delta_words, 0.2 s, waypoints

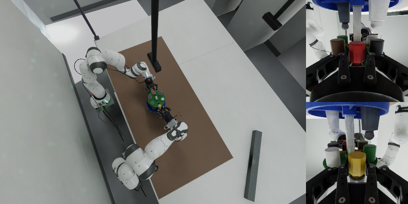R 59 1241 353, -60 3 80, -80 -2 -60, 35. L 10 1242 477, 35 2 -93, 93 0 35, 35. Camera 1453, 0 95 31, 100 0 0

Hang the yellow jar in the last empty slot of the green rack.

R left 5 down 1 away 2 tipnear 1 close 35 L ccw 1 tipleft 1 close 34
